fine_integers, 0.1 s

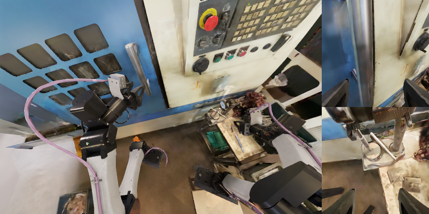R 332 -268 253, 51 38 -77, 44 -88 -15, 46. L 243 229 566, 97 -14 -21, -12 -98 13, 59. Camera 55 -6 890, 35 29 -89, 33 -93 -17
33161,-26819,25319,-26554,-5517,-8781,4592,24274,22856,56616,23148,-223,18559,5892

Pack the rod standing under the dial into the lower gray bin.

36719,-25836,20122,-23372,-8145,-12124,4564,22863,23067,55143,24534,766,17635,6026
